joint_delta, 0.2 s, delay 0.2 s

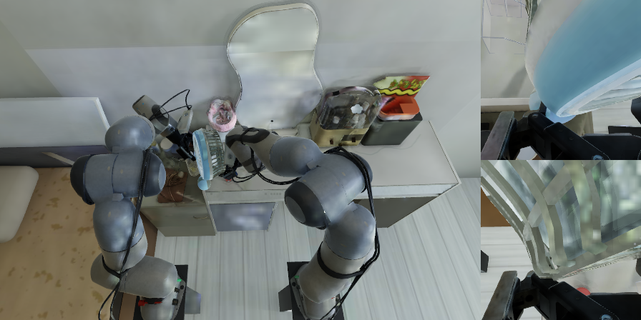R joints 29 14 3 -130 80 149 52, 474 70 298, 9 67 -73, 100 -4 8, 88. L joints -12 22 14 -112 -41 110 -68, 541 179 313, -22 -56 -80, -97 4 24, 87. Camera -122 -17 1369, 51 0 -86, -2 -100 -1

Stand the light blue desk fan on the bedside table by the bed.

R540549529578537558526501 L538499505509505435551499
